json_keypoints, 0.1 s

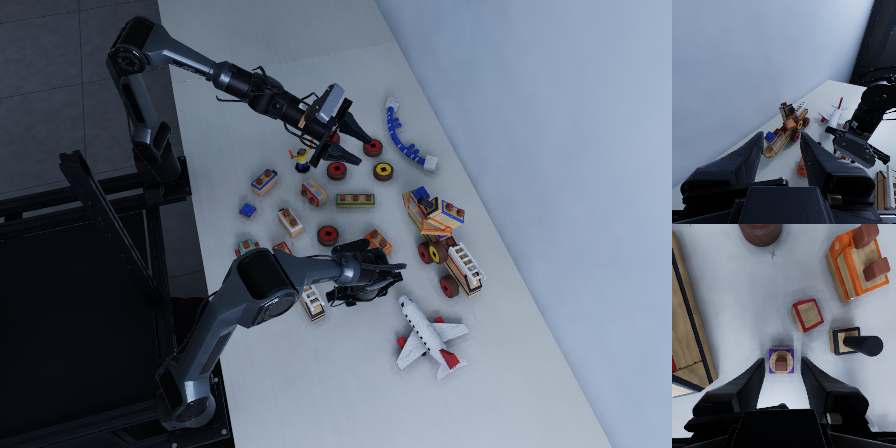R 378 -135 20, -1 25 -97, 100 4 0, 47. L 423 53 279, 75 -57 -34, -65 -74 -17, 48. Camera 180 -662 1129, 15 54 -83, 97 -26 0
{"right": {"points": [379.0, -165.7, 136.3, 344.8, -136.4, 20.1, 412.0, -134.1, 20.4]}, "left": {"points": [333.8, 121.6, 319.8, 401.4, 28.0, 272.7, 445.4, 78.6, 284.5]}}

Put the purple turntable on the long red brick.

{"right": {"points": [376.4, -164.9, 131.9, 342.2, -134.3, 16.0, 409.7, -132.1, 16.4]}, "left": {"points": [333.9, 121.6, 319.4, 401.5, 28.0, 272.3, 445.5, 78.6, 284.1]}}
